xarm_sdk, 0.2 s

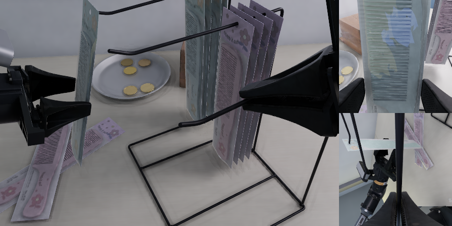R 197 -105 283, 43 78 -46, -43 -27 -86, 4. L 339 121 167, 48 -81 -33, -86 -50 0, 60. Camera 5 -34 450, 72 3 -69, 0 -100 -4
right.set_servo_cartesian([196.7, -104.9, 283.4, -118.0, 12.6, -35.8])
right.set_gripper_position(35)
left.set_servo_cartesian([339.2, 120.8, 167.2, -179.8, -70.7, -59.9])
left.set_gripper_position(514)

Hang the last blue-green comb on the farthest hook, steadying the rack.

right.set_servo_cartesian([196.5, -104.8, 283.4, -118.1, 12.7, -35.7])
right.set_gripper_position(0)
left.set_servo_cartesian([341.0, 116.6, 165.9, -179.0, -70.7, -60.6])
left.set_gripper_position(466)
